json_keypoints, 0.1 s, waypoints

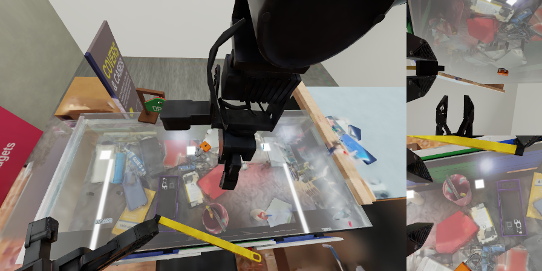R 261 -59 293, -22 -1 -98, 97 -12 -22, 60. L 153 117 255, 43 -87 -24, 27 -13 96, 22. Camera 164 26 656, 50 -10 -86, -8 -99 7
{"right": {"points": [287.0, -57.9, 409.7, 221.9, -54.2, 301.3, 299.4, -63.8, 283.9]}, "left": {"points": [101.9, 222.0, 283.8, 159.0, 114.7, 275.5, 147.8, 120.0, 235.4]}}

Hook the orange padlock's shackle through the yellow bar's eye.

{"right": {"points": [297.5, -49.1, 403.6, 236.1, -54.0, 293.1, 314.5, -55.9, 278.4]}, "left": {"points": [68.6, 242.6, 284.1, 127.5, 138.1, 269.5, 120.1, 141.6, 242.1]}}
